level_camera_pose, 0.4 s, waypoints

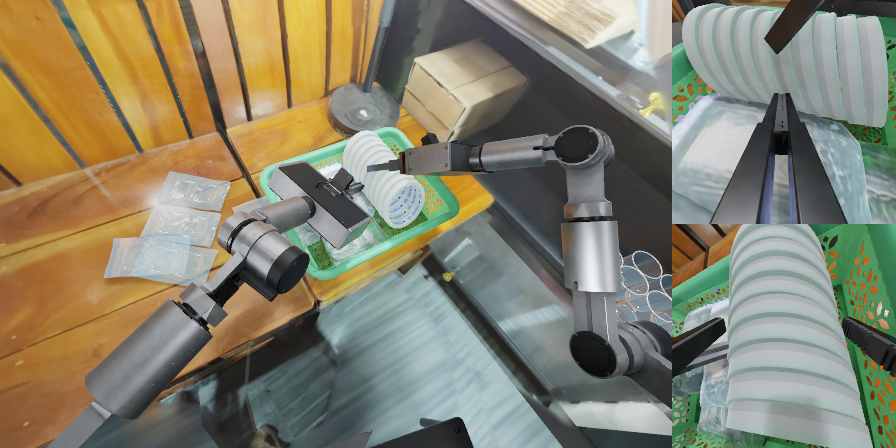R 171 486 407, -58 71 39, 81 44 40, 92. L 106 500 366, 59 51 63, 73 1 -68, 0. Camera 559, 11 87 49, 99 -12 0
R543621352442571539581544540092 L527625341559551563573501432000

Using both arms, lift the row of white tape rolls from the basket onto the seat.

R542620351440571537580546539092 L527624341560550563573500431000
